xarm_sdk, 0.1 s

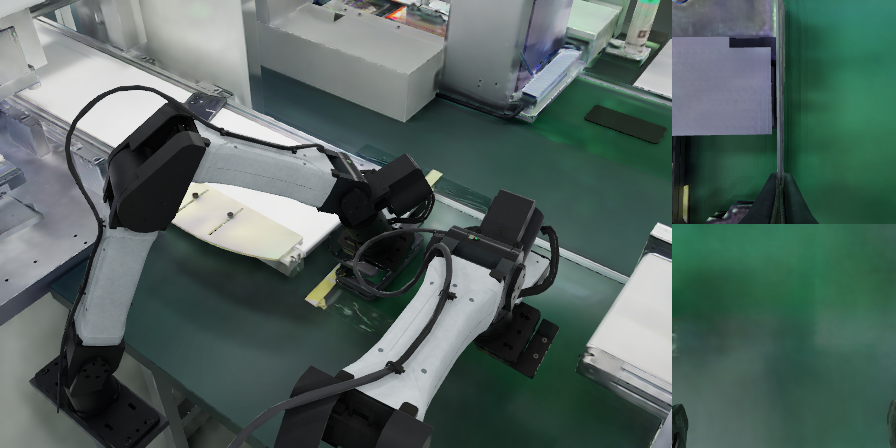R 305 -205 173, 45 1 -89, 1 -100 0, 97. L 427 23 70, 48 2 -88, 2 -100 -1, 2. Camera -214 -358 822, 59 44 -67, 60 -80 0
right.set_servo_cartesian([304.6, -205.3, 173.0, -179.8, -26.9, 0.3])
right.set_gripper_position(843)
left.set_servo_cartesian([427.1, 23.0, 70.4, -179.4, -28.5, 1.0])
left.set_gripper_position(21)

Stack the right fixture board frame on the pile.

right.set_servo_cartesian([304.5, -205.2, 173.0, -179.8, -26.9, 0.3])
right.set_gripper_position(846)
left.set_servo_cartesian([431.2, 25.1, 45.9, -179.1, -26.7, -0.2])
left.set_gripper_position(0)
